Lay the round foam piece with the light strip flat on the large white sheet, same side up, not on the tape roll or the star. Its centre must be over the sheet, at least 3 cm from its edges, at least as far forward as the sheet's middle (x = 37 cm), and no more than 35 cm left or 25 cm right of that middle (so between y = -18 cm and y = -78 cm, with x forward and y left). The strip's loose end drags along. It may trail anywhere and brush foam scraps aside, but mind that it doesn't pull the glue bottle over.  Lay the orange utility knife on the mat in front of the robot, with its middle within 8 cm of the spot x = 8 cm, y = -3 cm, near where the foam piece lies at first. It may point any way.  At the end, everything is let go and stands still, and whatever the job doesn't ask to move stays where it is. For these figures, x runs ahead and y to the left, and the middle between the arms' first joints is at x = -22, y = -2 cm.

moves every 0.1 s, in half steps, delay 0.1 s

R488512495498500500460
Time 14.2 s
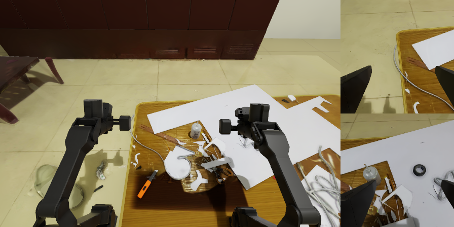C548 R570638360499563577600500502087 L433636361501561579600501497086

R475524492496498500460
R448550482494498502460
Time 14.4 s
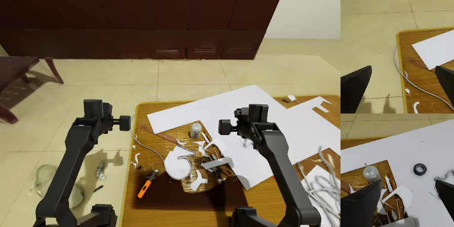C548 R569640359499564577600500502060 L433636361501561579600501497086

R428572474492498503476
R411588469488496503500
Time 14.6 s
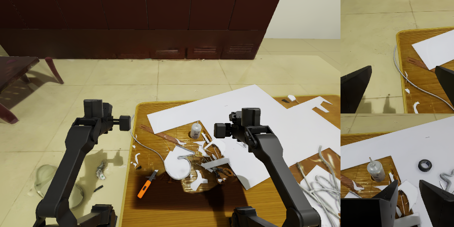C548 R563645357498566575600500503028 L433636361501561579600501498086

R409588467488496503500
R409590467488496501500
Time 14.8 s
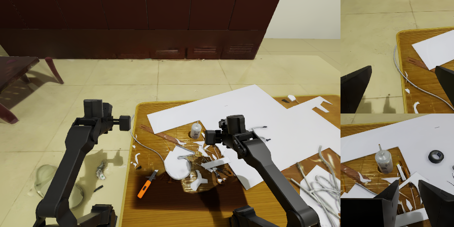C548 R554654353496569572600501504025 L433636361501561579600501498086

R407590467490496501500
R413596471488496503500
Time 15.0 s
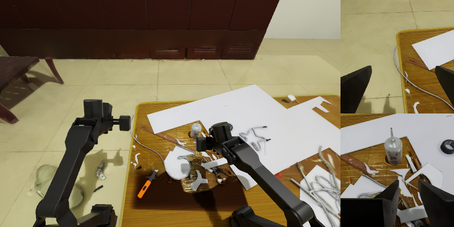C548 R545663350495572569600501506025 L433636361501561579600501498086

R420602472488496503500
R436606477488498503500
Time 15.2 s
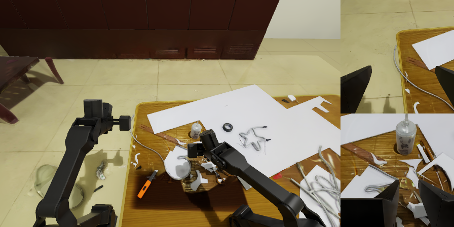C548 R536673346493575566600502507025 L433636361501561579600501498086

R446604480490498503500
R465590487490498503500
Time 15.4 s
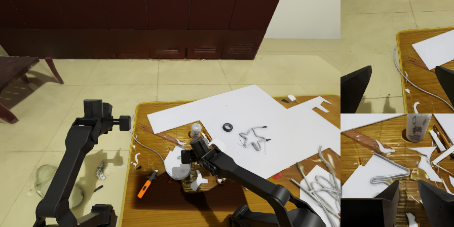C548 R530683344492577563600503508025 L433636361501561579600501498086

R475576492492498501500
R486550497
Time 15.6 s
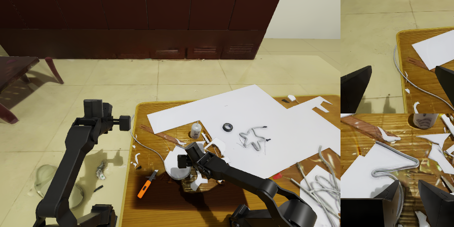C548 R527692342491579561600504509025 L433636361501561579600501498086

R490532497498498500500
R496514498
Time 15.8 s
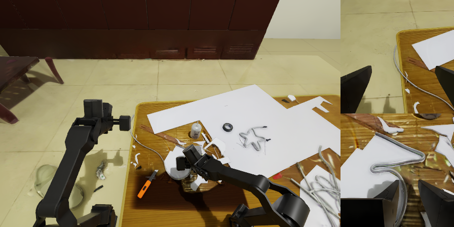C548 R526697342491580560599504509025 L433636361501561579600501498086

R500504500
hold
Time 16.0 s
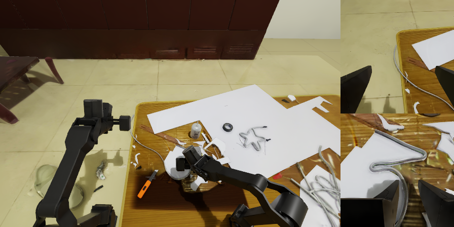C548 R525698342491580559599504510025 L433636361501561579600501498086

hold
R498514496
R495526492500498502500
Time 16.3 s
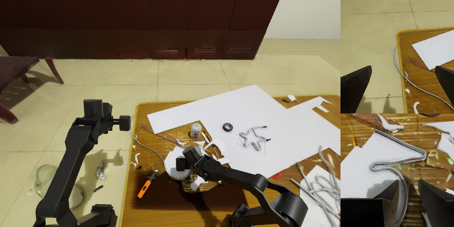C548 R526698342491580559599504510025 L433636361501561579600501498086

R497532490500496500500
R495530490
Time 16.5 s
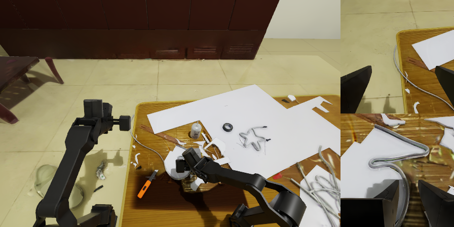C548 R525701341490580559599505510025 L433636361501561579600501498086

R498522494
R498514496
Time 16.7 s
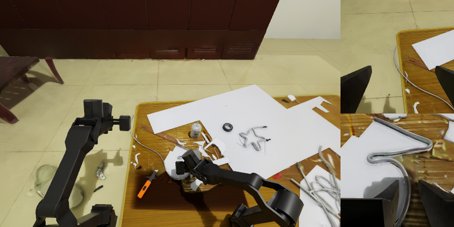C548 R525704340489580559599505511025 L433636361501561579600501498086

R500508498500498500474
R502504500500498500474
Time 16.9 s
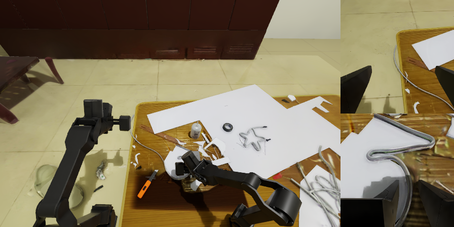C548 R524705339489580559599505512019 L433636361501561579600501498086

R502502500498500500488
R502502500498502500495
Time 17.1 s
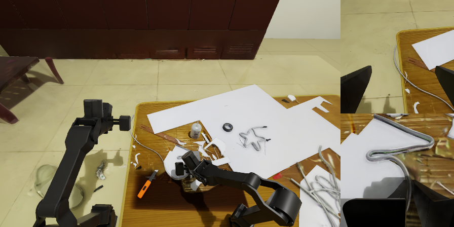C548 R524705340488579560599505512005 L433636361501561579600501498086

R502500500500502500495
R502500500500500500495
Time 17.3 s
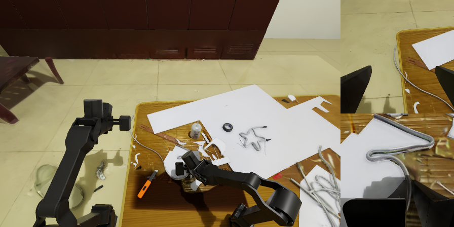C548 R524705340489580559599505512005 L433636361501561579600501498086

R500502500
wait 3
R502488502
R502474504
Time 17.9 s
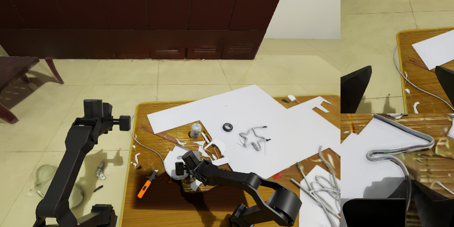C548 R525705340489580559599505512005 L433636361501561579600501498086

R501444512
R499418518502502500495
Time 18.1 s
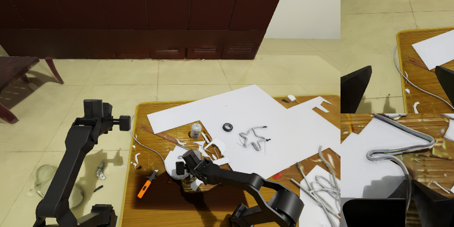C548 R525702340489581558599505512005 L433636361501561579600501498086

R500390524502504502495
R500374526500506502495
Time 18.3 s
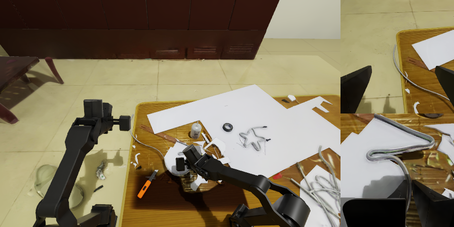C548 R525694342490581558599504511005 L433636361501561579600501498086

R506366532
R511366535502504500495
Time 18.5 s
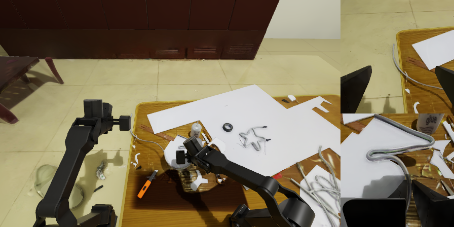C548 R525681345491581558599505509005 L433636361501561579600501498086

R528380554502506502495
R546394571502506502495
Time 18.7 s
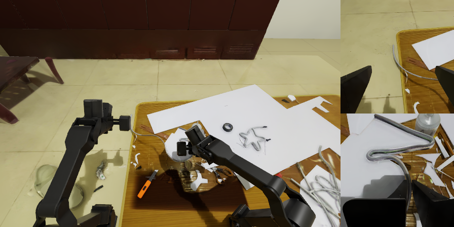C548 R526668349492580559600505508005 L433636361501561579600501498086

R567434589500506500495
R580462598500504500495
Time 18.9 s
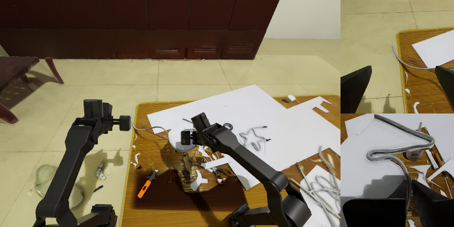C548 R532660357493580559600505505005 L433636361501561579600501498086

R586486602
R586492602502504502495
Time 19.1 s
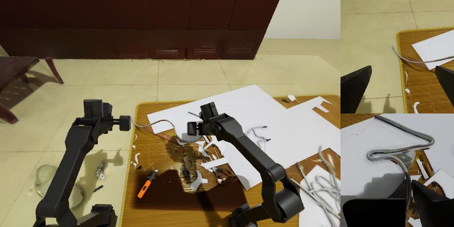C548 R540657367494581558600505504005 L433636361501561579600501498086

R588496603
R588496603502504500495
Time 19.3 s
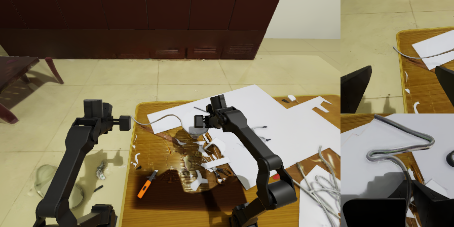C548 R548657377494581558600505503005 L433636361501561579600501498086

R588494601502504500495
R588494601502504500495
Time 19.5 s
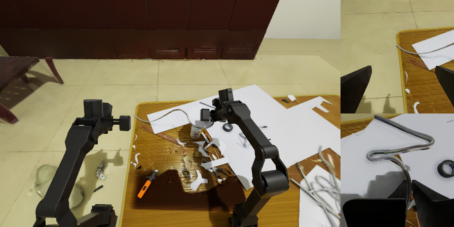C548 R558658388495581559600505501005 L433636361501561579600501498086

R588502601502504500495
R588512603500504500495
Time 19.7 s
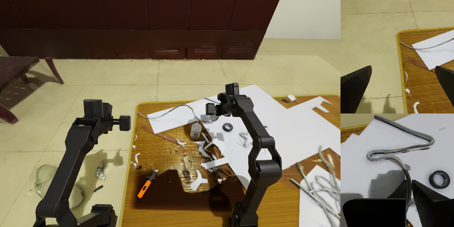C548 R566658398496581559600506500005 L433636361501561579600501498086

R576536596
R567560589502504500495
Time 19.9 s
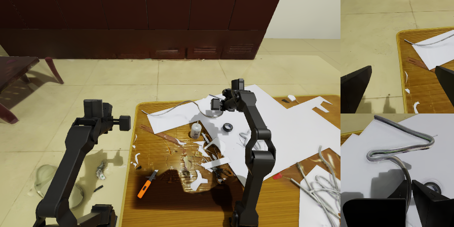C548 R575661408496581558600506498005 L433636361501561579600501498086

R545594569
R526606552
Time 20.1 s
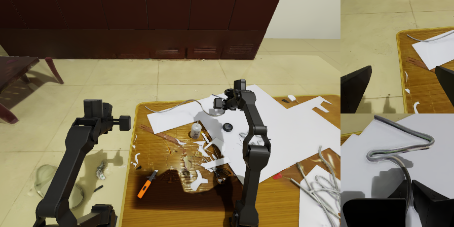C548 R581669416497581558600506497005 L433636361501561579600501498086

R513606537
R508596531
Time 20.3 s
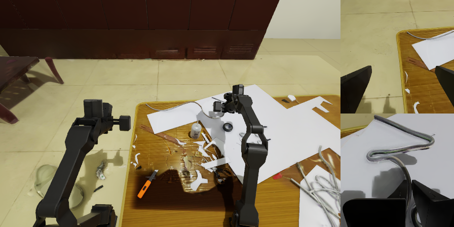C548 R583681420497581558600506497005 L433636361501561579600501498086

R508580523
R506570520
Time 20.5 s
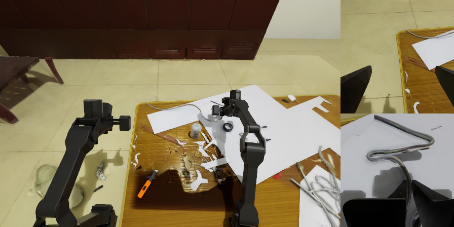C548 R583691423497581558600506497005 L433636361501561579600501498086

R503556514
R501544512
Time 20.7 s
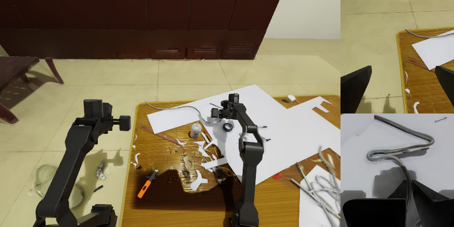C548 R584698424497581558600506497005 L433636361501561579600501498086

R501528508
R500516506
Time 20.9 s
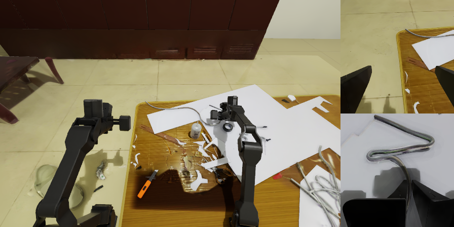C548 R584702425497581558600506497005 L433636361501561579600501498086

R500506504
hold
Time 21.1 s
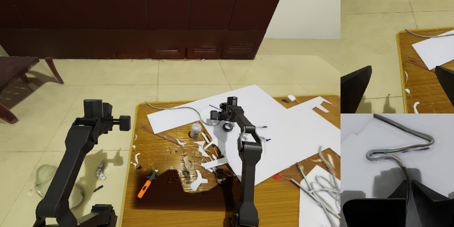C548 R584703425497581559600506497005 L433636361501561579600501498086

hold
hold
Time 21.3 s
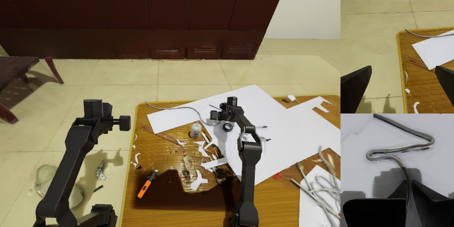C548 R584703426497581559600506497005 L433636361501561579600501498086

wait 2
R498498500500500500521
R498496500500500500521
R500486498500500500518
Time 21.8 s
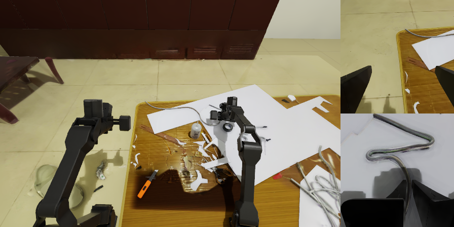C548 R584703426497581559600506497017 L433636361501561579600501498086

R500474498
R501440490
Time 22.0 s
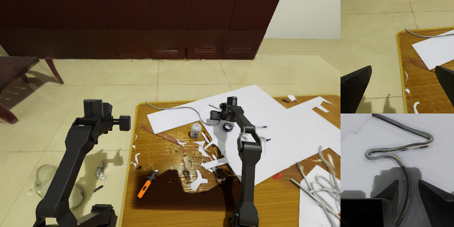C548 R584702425497581558600506497026 L433636361501561579600501498086

R501414484
R501394458
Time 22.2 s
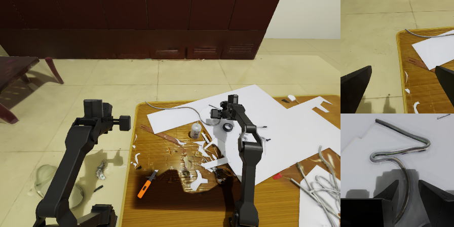C548 R584696424497581558600506497026 L433636361501561579600501498086

R499386436
R500404428
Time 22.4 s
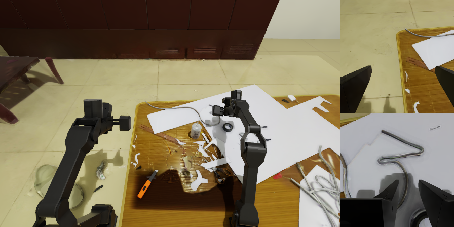C548 R584685420497581558600506497026 L433636361501561579600501498086

R499422434
R500450452
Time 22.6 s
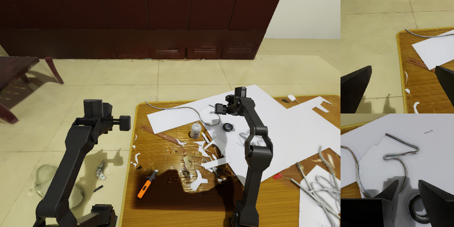C548 R584676413497581559600506497026 L433636361501561579600501498086

R500466468
R499484486
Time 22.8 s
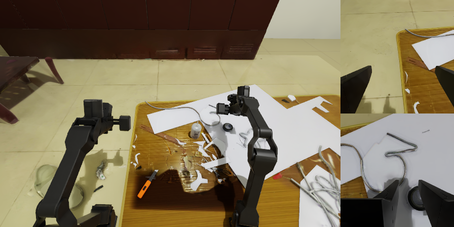C548 R584671409497581559600506497026 L433636361501561579600501498086

R500494496
hold
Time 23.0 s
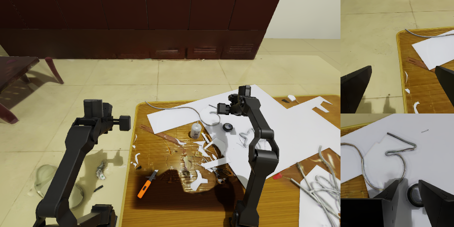C548 R584670408497581559600506497026 L433636361501561579600501498086

hold
R500496500
hold
L509512487494504500460
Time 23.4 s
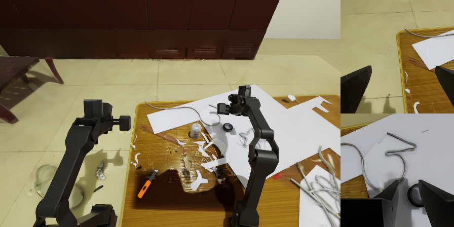C548 R584670408497581559600506497026 L433636361501562579600501498086

L518526475490506503460
L538554445480514506474
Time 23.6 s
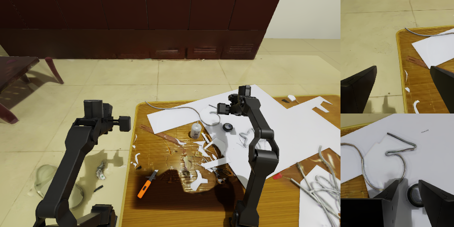C548 R584670408497581559600506497026 L434638360502563577600501496061

L552574422471518508500
L561586409467522511510
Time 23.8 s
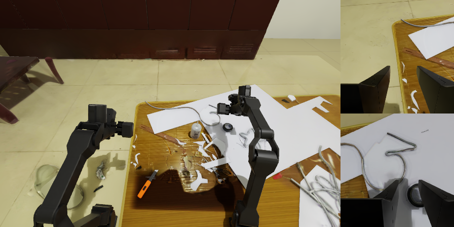C548 R584670408497581559600506497026 L438643354505569572600503491042

L563592405465522511500
L563592405465522509500
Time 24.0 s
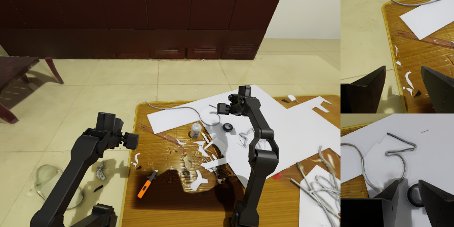C548 R584670408497581559600506497026 L444652344507577563598506482046

L565590405465520509500
L561596409465520509500
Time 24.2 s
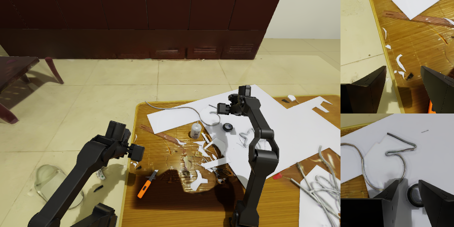C548 R584670408497581559600506497026 L450661334509585553596506474046

L557600413467522509500
L546606426467522509500
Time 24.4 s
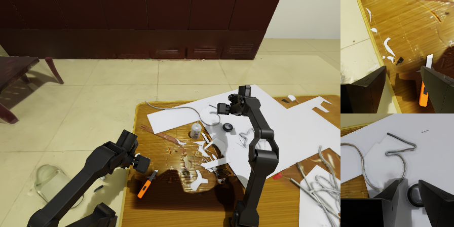C548 R584670408497581559600506497026 L456670325509590542594506467046

L541610437465522509500
L529598456469518508500
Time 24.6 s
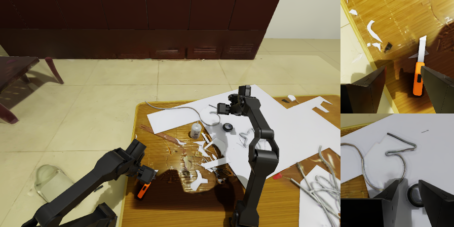C548 R584670408497581559600506497026 L461681318509595530591505458046

L522584468476516506500
L511556483484510505500
